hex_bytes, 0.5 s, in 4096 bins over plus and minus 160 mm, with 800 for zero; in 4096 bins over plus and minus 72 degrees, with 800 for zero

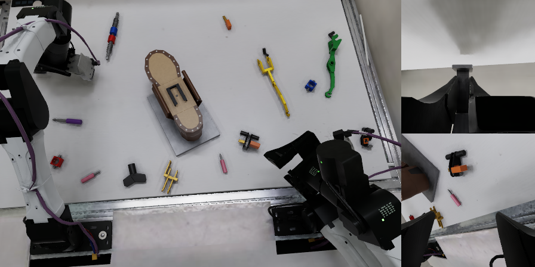R 183 703 169, -28 73 62, 62 63 -47, 86. L -478 756 478, -49 87 1, -8 -3 -100, 16. Camera 804, -1 94 33, 100 1 0

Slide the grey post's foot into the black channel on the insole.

8008008008008008000008078208227EE80380AFFF
